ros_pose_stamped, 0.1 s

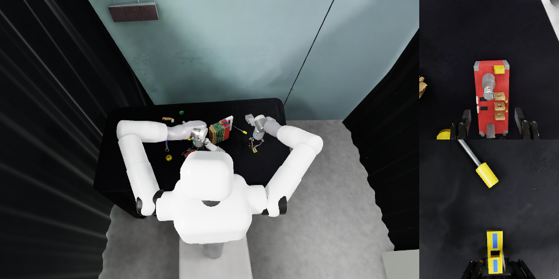R 455 -270 12, 0 0 -100, 33 -94 0, 22. L 367 63 86, 1 2 -100, -89 45 0, 69. Camera -193 4 1278, 48 0 -88, 0 -100 0
right_pose: {position: {x: 0.4547, y: -0.2697, z: 0.0122}, orientation: {x: -0.985, y: -0.170, z: 0.001, w: 0.002}}
right_gripper: {position: 0.0216}
left_pose: {position: {x: 0.3670, y: 0.0629, z: 0.0861}, orientation: {x: -0.526, y: 0.851, z: 0.004, w: 0.008}}
left_gripper: {position: 0.0695}

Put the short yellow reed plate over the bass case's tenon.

right_gripper: {position: 0.0000}
left_pose: {position: {x: 0.3661, y: 0.0641, z: 0.0815}, orientation: {x: -0.527, y: 0.850, z: 0.001, w: 0.000}}
left_gripper: {position: 0.0699}
